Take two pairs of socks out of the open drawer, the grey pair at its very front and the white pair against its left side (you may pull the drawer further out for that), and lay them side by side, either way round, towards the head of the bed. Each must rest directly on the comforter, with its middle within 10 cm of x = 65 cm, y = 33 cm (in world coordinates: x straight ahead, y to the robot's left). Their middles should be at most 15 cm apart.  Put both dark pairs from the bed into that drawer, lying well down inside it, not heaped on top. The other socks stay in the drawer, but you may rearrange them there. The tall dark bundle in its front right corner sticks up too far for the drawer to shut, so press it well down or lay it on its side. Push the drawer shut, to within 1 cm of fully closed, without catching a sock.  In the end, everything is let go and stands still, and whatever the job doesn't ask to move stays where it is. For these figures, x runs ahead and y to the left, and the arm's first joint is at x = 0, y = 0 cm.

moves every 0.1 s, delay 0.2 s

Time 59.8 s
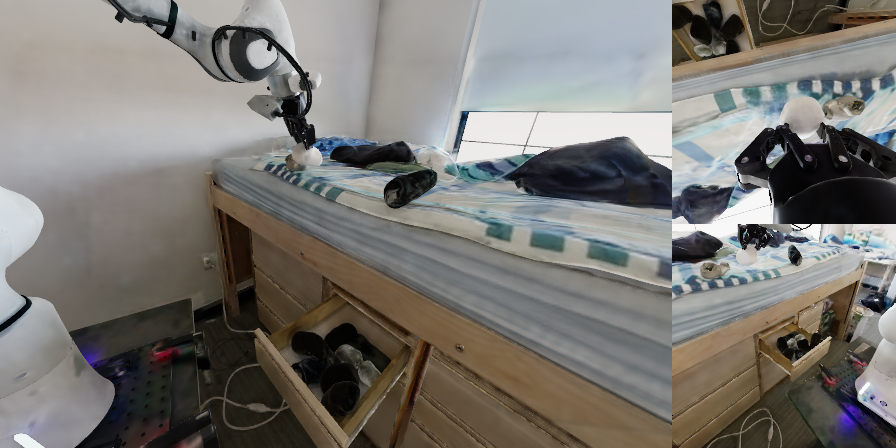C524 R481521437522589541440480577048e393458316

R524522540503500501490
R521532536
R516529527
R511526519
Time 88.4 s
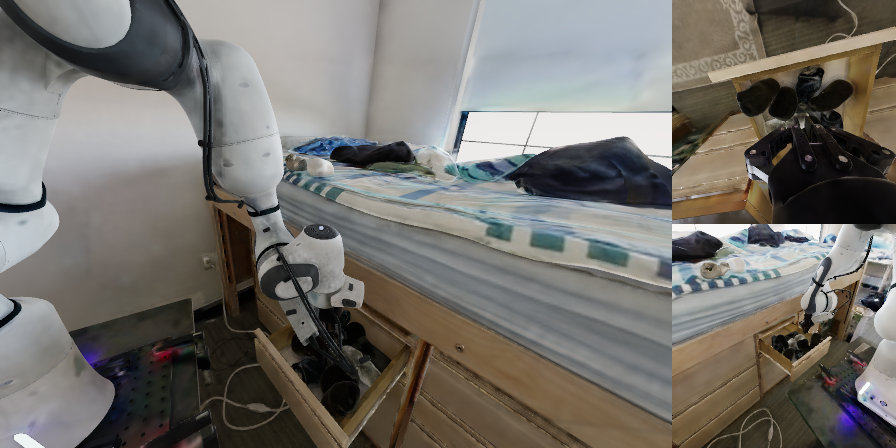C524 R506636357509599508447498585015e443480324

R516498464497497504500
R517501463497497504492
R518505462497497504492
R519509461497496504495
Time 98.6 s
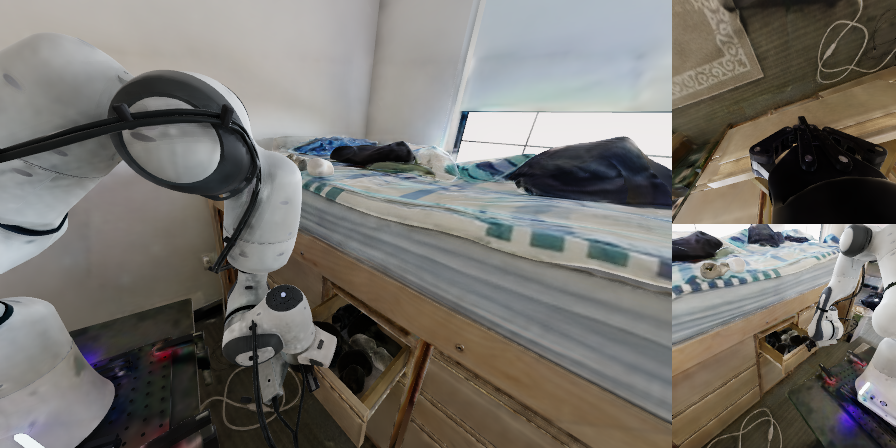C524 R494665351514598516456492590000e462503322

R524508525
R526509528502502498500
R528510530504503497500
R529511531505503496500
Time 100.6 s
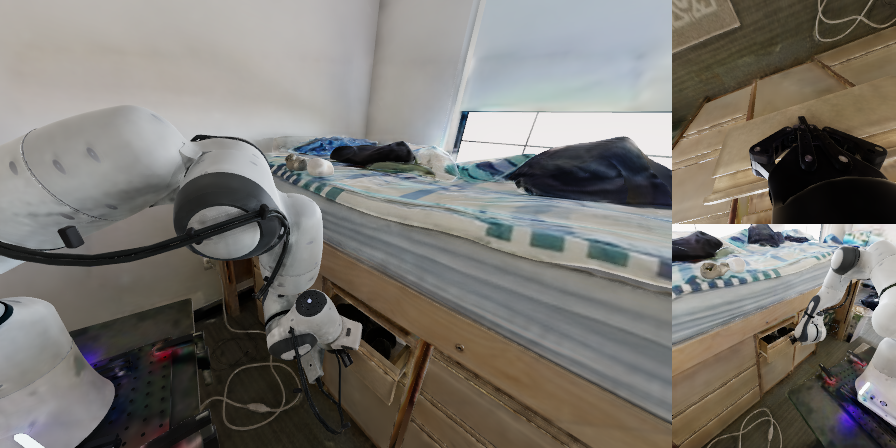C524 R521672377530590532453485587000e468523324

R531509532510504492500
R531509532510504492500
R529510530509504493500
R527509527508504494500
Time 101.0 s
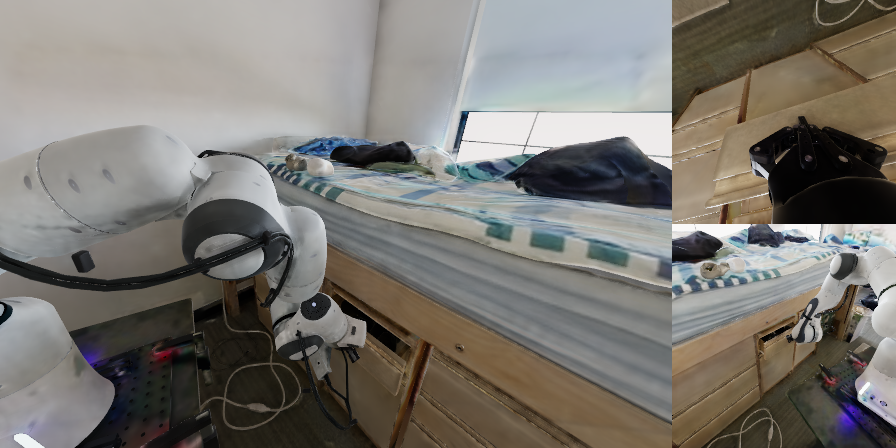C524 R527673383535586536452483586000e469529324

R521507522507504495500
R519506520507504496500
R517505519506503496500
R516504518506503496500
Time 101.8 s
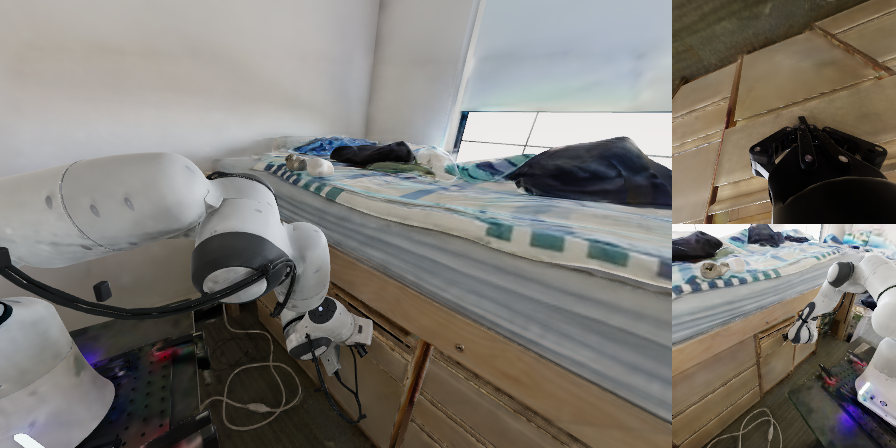C524 R535675390539582541452481585000e469538325

R513504516505503498500
R511504514505503498500
R509504512504503498500
R507503510504503499500
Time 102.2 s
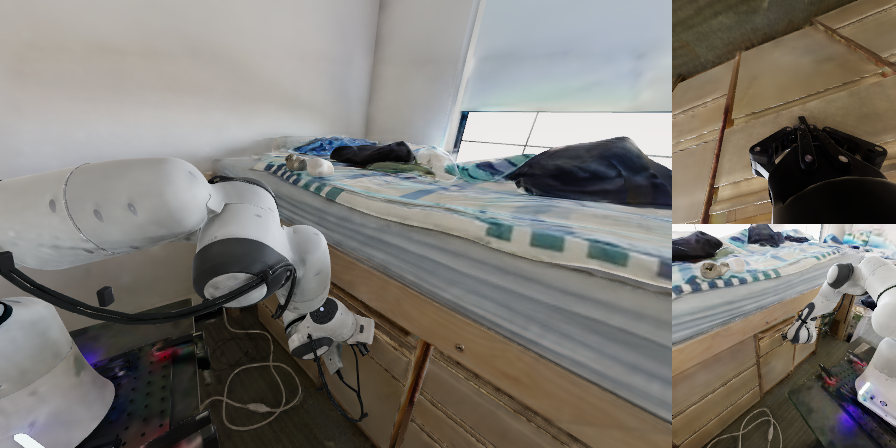C524 R536675392540581542451480585000e469539325

R506503509504503499500
R505503509503503499500
R505503509503503499500
R504503508503503499500
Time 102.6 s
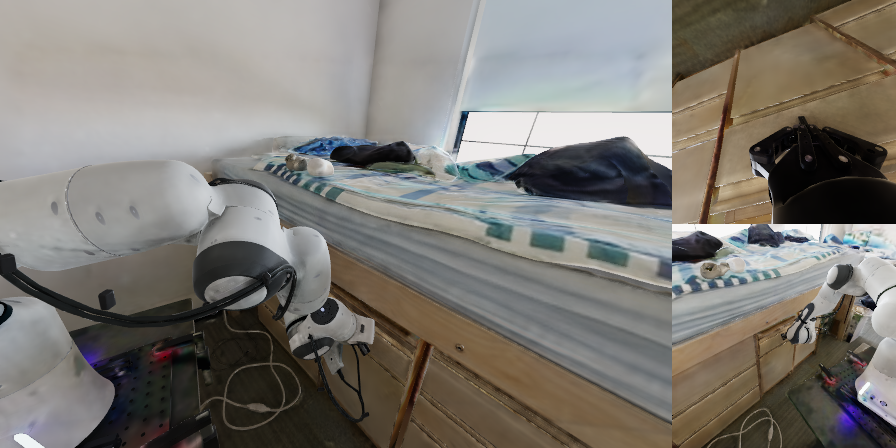C524 R537675392541581542452480585000e469541325

R503502507502502499500
R502501505
R501500503
hold
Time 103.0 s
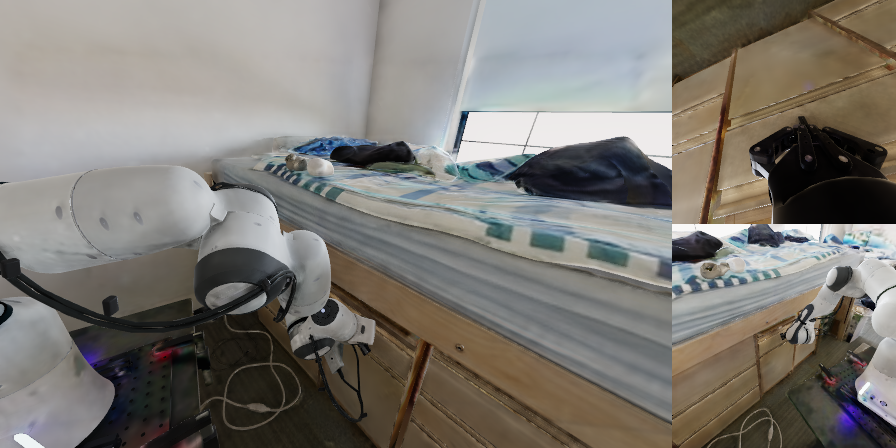C524 R538676394542580543454478586000e469542325

hold
hold
hold
hold
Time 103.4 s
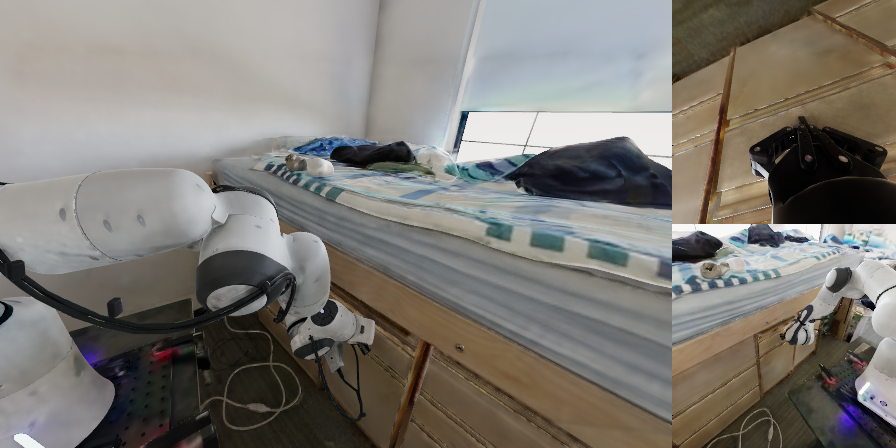C524 R539676395543579543454478586000e469543326

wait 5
R491494491
R482489482
R472483474496498502522
R462479465493497505522
R460478462491496507519
R454471457487495509537
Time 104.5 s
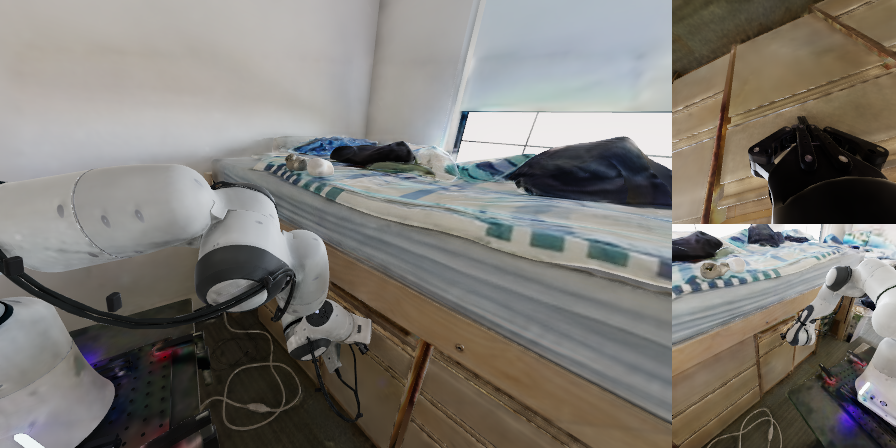C524 R536674393544579543453479586008e469540326

R448467453484495511528
R442464449481494512540
R438462447480494514540
R449471456484496511540
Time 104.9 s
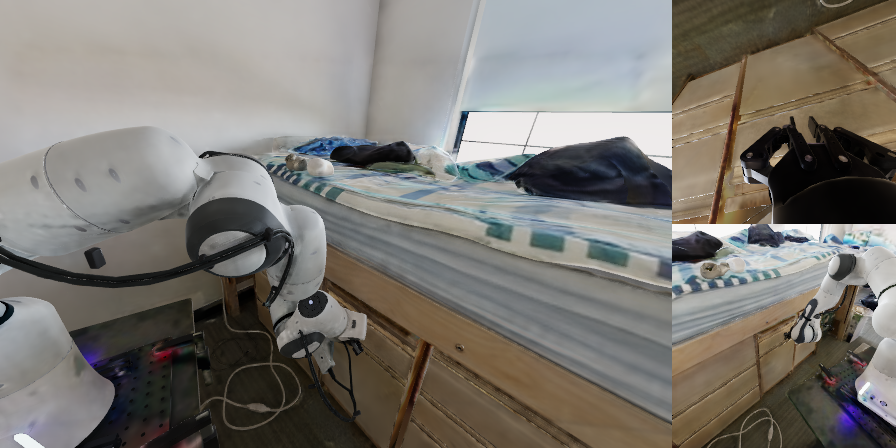C524 R528667386539584538449485585034e468527326

R453475459486497510540
R456480461487497510532
R464488467489498509524
R472493474492499507515
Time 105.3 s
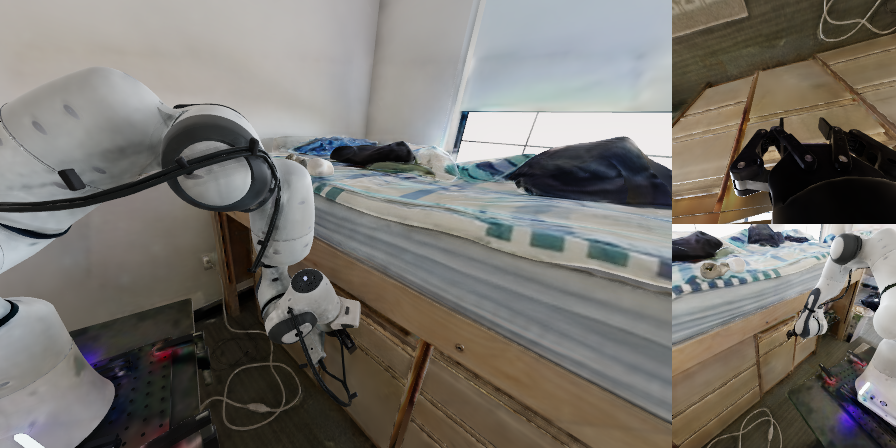C524 R519658378532590529446492584068e462509329

R479497480494500505507
R482501483496500505500
R483504484496500505500
R485504485496500505500
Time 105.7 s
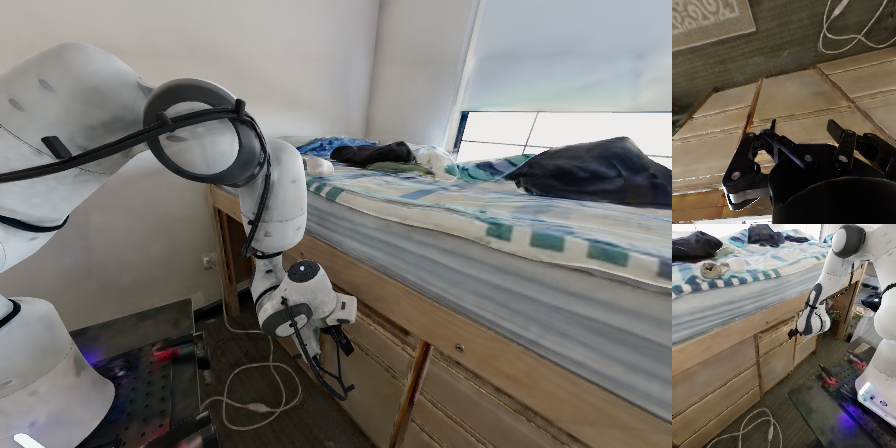C524 R514654374529592525445495583088e459503330

R488502488497500503500
R493499492
R496499496
R499499499
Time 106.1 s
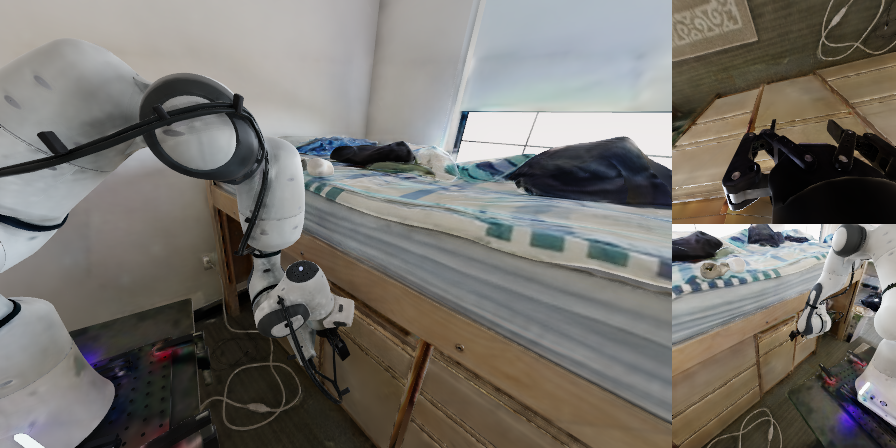C524 R511656371526594522446495584088e459502330

hold
hold
R501501501
R501501501
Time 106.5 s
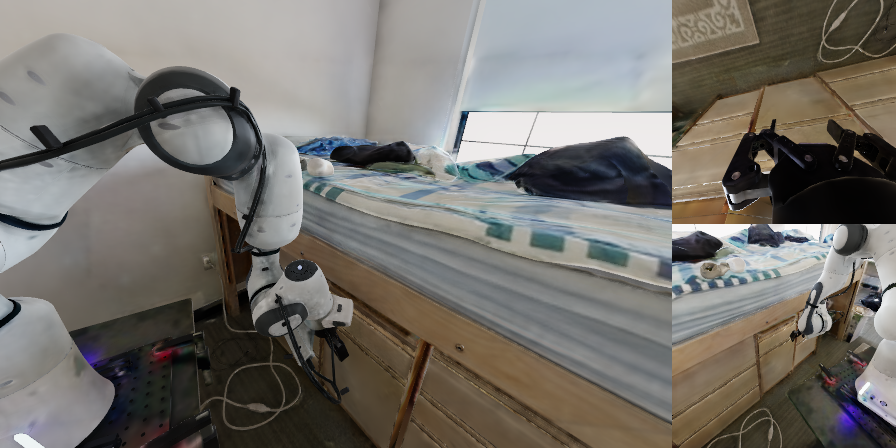C524 R510655370525594521445496584088e458501330

R501501501
R501501501
R501501501
R501501501
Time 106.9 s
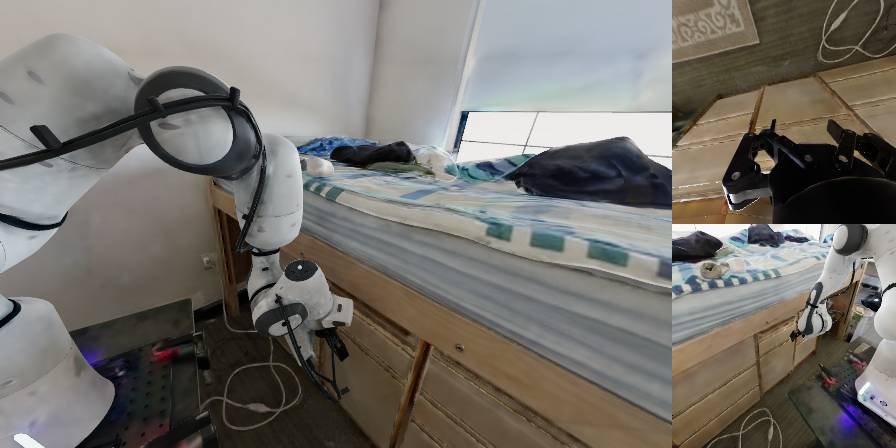C524 R510655370525594521445496584088e458501330

R501501501
R501501501
R501501501
R501501501
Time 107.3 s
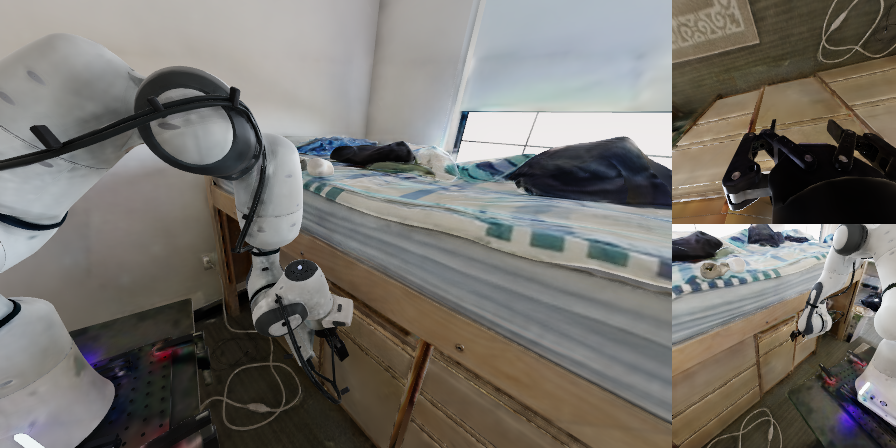C524 R510655370525594521445496584088e458501330

R501501501
R501501501
R501501501
R501501501
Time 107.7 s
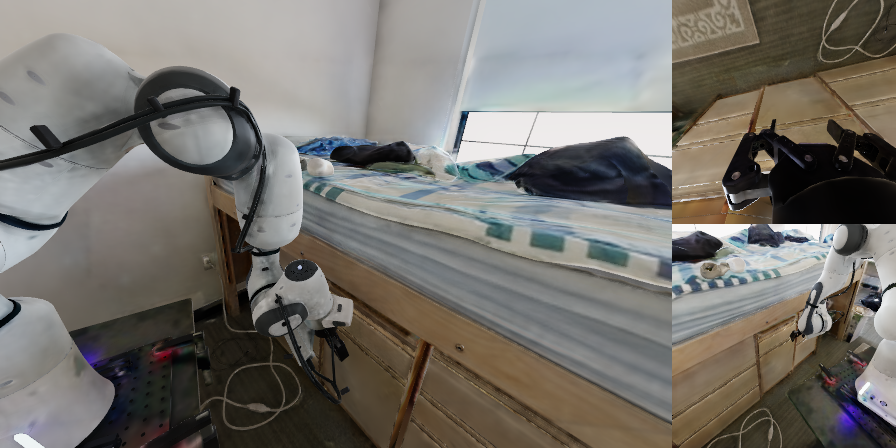C524 R510655370525594521445496584088e458501330

R501501501
R501501501
R501501501
done
